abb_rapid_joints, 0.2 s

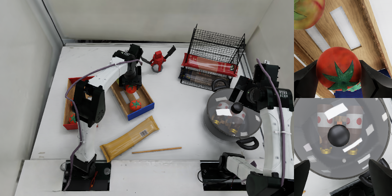R joints -7 62 74 -69 12 17, 224 -356 239, 50 -28 -82, -47 -88 1, 87. L joints -26 121 106 -60 -7 -26, 398 121 84, 26 0 -96, 2 -100 0, 56. Camera -155 46 951, 49 -1 -87, 0 -100 1
T_ROB_R: MoveAbsJ [-7.1,61.6,74.3,-69.0,11.9,17.4], vmax, fine, tool0;
T_ROB_R: g_MoveTo 86.8;
T_ROB_L: MoveAbsJ [-25.5,120.9,105.6,-60.3,-7.5,-25.9], vmax, fine, tool0;
T_ROB_L: g_MoveTo 55.9;

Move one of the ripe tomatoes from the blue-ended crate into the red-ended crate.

T_ROB_R: g_MoveTo 87.4;
T_ROB_L: MoveAbsJ [-25.8,118.9,110.1,-67.1,-7.1,-26.2], vmax, fine, tool0;
T_ROB_L: g_MoveTo 50.6;
